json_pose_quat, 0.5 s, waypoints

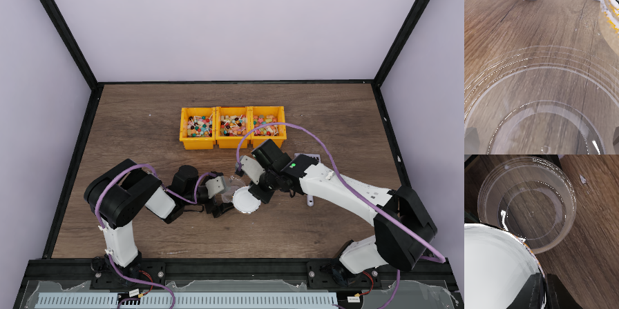R 230 -52 97, 22 40 -89, 87 -49 -1, 4. L 246 12 26, 24 -88 -42, -96 -26 1, 82. Camera -169 5 945, 52 0 -85, 0 -100 -1
{"right": {"position": [0.230, -0.052, 0.097], "rotation": [0.122, -0.841, -0.488, -0.201], "gripper": 0.004}, "left": {"position": [0.246, 0.012, 0.026], "rotation": [0.330, 0.670, -0.509, 0.428], "gripper": 0.082}}

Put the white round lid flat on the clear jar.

{"right": {"position": [0.271, -0.026, 0.090], "rotation": [0.124, -0.837, -0.488, -0.215], "gripper": 0.000}, "left": {"gripper": 0.070}}
